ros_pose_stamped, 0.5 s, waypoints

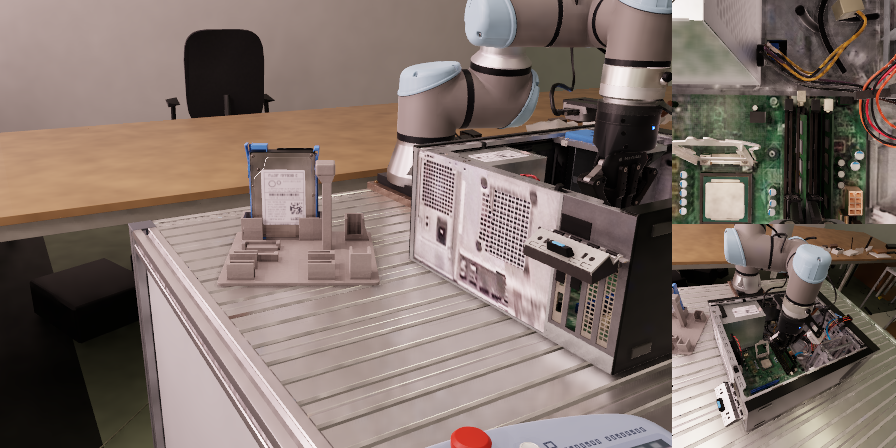R 478 -40 76, 0 0 -100, -1 100 0, 3. Camera 1002 -742 357, -83 45 -33, 47 88 0
pose: {position: {x: 0.4785, y: -0.0395, z: 0.0763}, orientation: {x: 0.006, y: -1.000, z: -0.002, w: 0.002}}
gripper: {position: 0.0027}

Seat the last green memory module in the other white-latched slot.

pose: {position: {x: 0.4774, y: -0.0389, z: 0.0697}, orientation: {x: 0.006, y: -1.000, z: -0.002, w: 0.002}}
gripper: {position: 0.0000}
